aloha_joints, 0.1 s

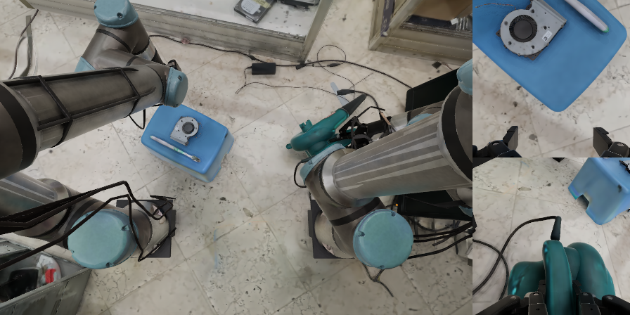R joints 31 -85 151 -123 -75 -7, 249 -300 164, -4 57 -82, 84 46 29, 31. L joints 69 -75 130 -142 -92 -33, 435 250 187, -6 -1 -100, -23 97 0, 87. Camera 75 2 941, 17 2 -99, 0 -100 -2
[1.210, -1.315, 2.275, -2.479, -1.605, -0.584, 1.00, 0.537, -1.488, 2.631, -2.154, -1.304, -0.126, 0.36]

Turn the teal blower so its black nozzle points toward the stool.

[1.210, -1.315, 2.275, -2.479, -1.605, -0.584, 1.00, 0.708, -1.509, 2.537, -2.074, -1.358, -0.040, 0.00]
